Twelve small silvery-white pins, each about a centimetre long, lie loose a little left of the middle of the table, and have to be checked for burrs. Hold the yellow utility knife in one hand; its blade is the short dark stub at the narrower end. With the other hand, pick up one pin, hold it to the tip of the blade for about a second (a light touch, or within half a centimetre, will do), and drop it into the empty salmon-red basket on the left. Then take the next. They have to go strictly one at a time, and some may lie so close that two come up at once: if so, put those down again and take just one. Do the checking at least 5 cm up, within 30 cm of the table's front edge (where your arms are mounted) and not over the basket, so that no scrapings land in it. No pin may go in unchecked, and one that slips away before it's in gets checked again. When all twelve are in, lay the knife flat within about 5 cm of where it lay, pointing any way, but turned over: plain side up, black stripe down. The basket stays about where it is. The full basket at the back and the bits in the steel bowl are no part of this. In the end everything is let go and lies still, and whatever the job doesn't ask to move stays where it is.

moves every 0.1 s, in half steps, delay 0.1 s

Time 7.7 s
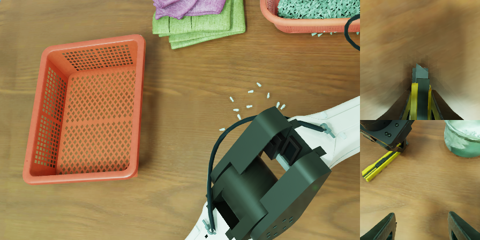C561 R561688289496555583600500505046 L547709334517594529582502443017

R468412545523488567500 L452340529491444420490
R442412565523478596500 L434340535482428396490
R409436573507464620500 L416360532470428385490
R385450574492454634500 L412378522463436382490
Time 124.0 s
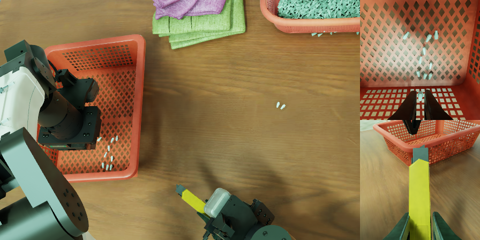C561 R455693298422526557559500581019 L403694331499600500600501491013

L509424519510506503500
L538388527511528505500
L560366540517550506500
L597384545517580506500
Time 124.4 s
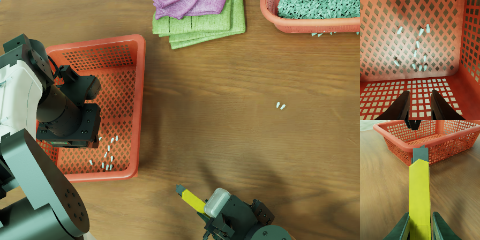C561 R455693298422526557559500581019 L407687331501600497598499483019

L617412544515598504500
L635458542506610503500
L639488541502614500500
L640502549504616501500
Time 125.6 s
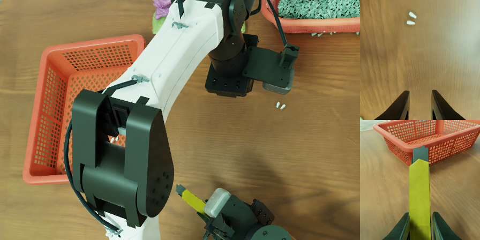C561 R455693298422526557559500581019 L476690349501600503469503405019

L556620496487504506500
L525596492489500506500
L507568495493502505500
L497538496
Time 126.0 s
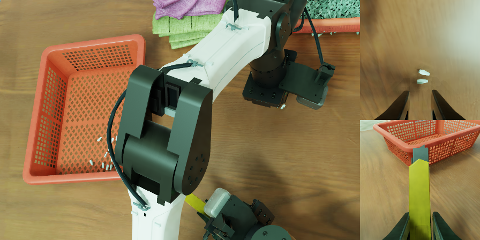C561 R455693298422526557559500581019 L487707350499600499462499408019

L498526498
L498514498498500500500
L498506498500500500500
L498504498
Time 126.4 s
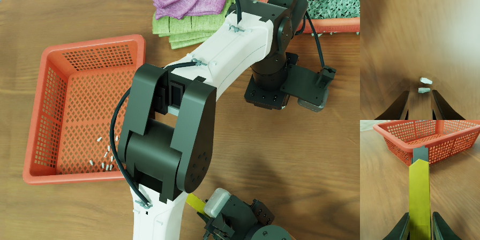C561 R455693298422526557559500581019 L487709350500600499461499408019

L498504498
hold
hold
L498506498
L498510498498500502500
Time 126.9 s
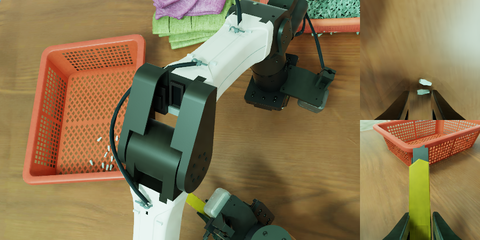C561 R455693298422526557559500581019 L487709350500600499461499408019

L497508496
L498508498
L498504500
L498502500
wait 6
L501500504
L501500504
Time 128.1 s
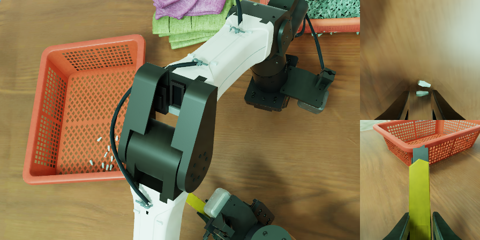C561 R455693298422526557559500581019 L487710350499600499461499408019

L501500504
L501500504
hold
hold
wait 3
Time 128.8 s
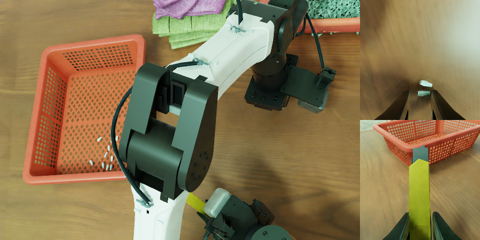C561 R455693298422526557559500581019 L487710350499600499461499408019

hold
L500500502502500498481
L500500500502500498481
L500500498500500500492
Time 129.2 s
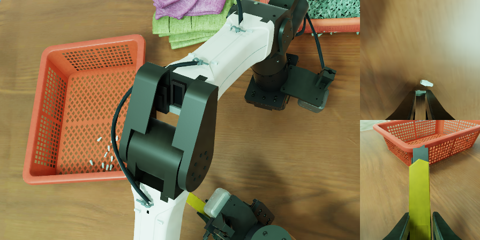C561 R455693298422526557559500581019 L487710351499600499461499408009

L497500496500500500492
L500500498500500500492
L493452507505496495492
L486404518511494492492
L464388487509462495492
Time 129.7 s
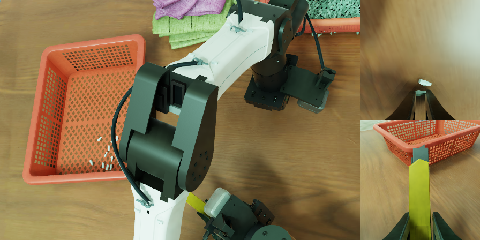C561 R455693298422526557559500581019 L486709350498600498461497408009

L444380459507432495492
L424382430508402497492
L414400415504388497492
L412416405504380497492
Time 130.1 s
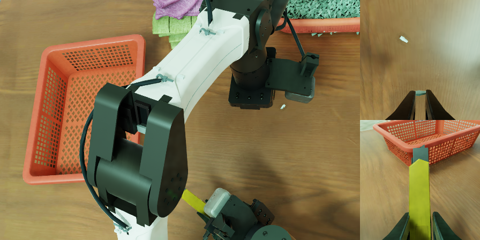C561 R455693298422526557559500581019 L479693342499600499489499401009

L410422403504376497492
L407432398504374497492
L407440398504374497492
L409452394504386497492
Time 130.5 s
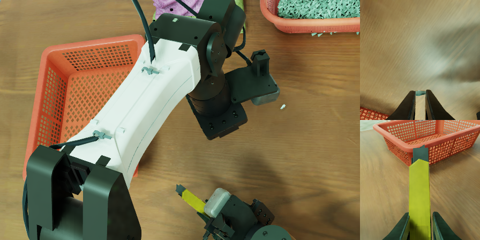C561 R455693298422526557559500581019 L465681326499600499545500411009

L408462392504396497492
L418480400504434497492
L429494409504466497492
L454510442506486497492
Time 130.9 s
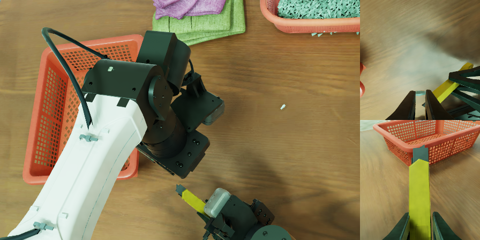C561 R455693298422526557559500581019 L451674310499600500579501439009

L472518470508494497492
L490526483500502498492
L500532486494506501492
L502526488494504501492
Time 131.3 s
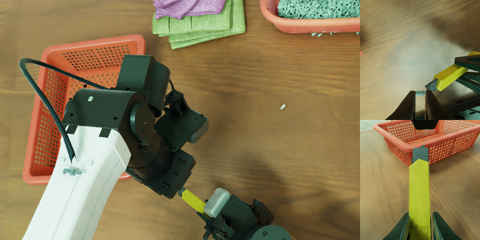C561 R455693298422526557559500581019 L447676306499600502581501442009

L500520488
L500512488
L500510488
L500510488
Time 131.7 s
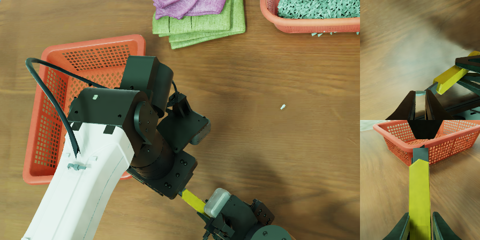C561 R455693298422526557559500581019 L447678305499600500581501441009

L498510488
L498510488
L499506492
L499506494
L499504494
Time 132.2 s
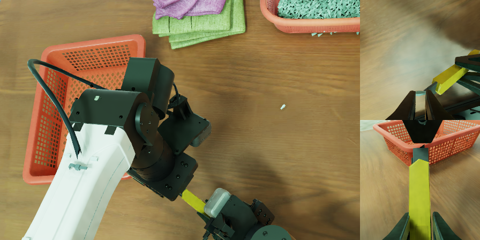C561 R455693298422526557559500581019 L447678305499600499581500441009

L499504492
L499504492
L499504492
L499504492
L499504492
L499502496
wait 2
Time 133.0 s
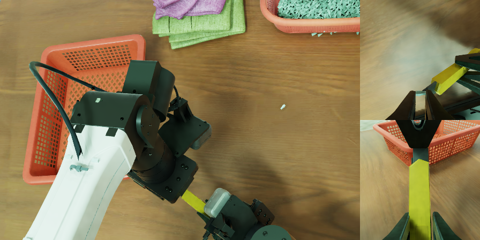C561 R455693298422526557559500581019 L447679304499600498581500441009

hold
hold
hold
hold
hold
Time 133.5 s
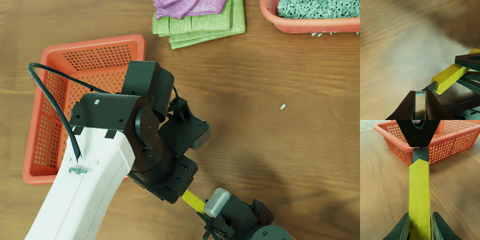C561 R455693298422526557559500581019 L447679304499600499581500441009

hold
L500500500500488498492
L500500500500476498492
L502500500500468498492
L502500500500466498492
L502500500500464498492
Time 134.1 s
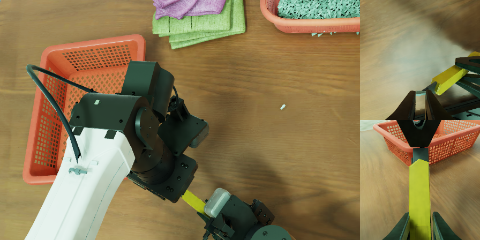C561 R455693298422526557559500581019 L447679304499600499585500447009

L502500500500464498492
L483476510502470498492
L465454521504478497492
L433450558510478499492
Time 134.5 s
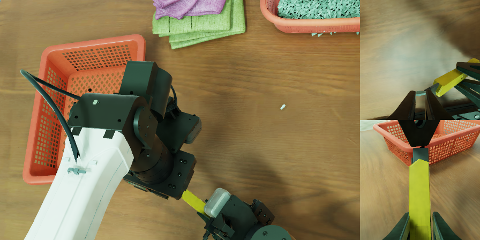C561 R455693298422526557559500581019 L446678304499600499592500460009

L412458591514480498492
L394488595506480501492
L388506596502482502492
L388522592502482500492
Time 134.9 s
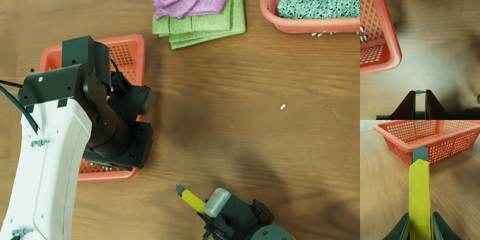C561 R455693298422526557559500581019 L431674316499600503597502475009

L385530591502482500492
L390546584502482500492
L394558581502482500492
L418578552495488497492
